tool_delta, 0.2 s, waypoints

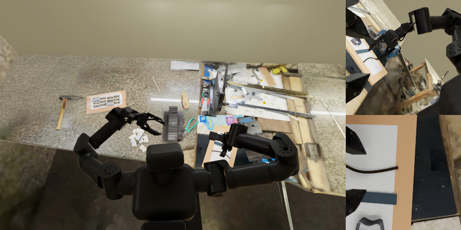R 317 1231 384, 0 100 0, 33 0 95, 61. L -82 1034 459, 90 20 -39, -43 57 -70, 62. Camera 1289, -2 88 47, 100 2 0

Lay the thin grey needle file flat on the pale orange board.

R500500500500500500501 L492530507484490515501
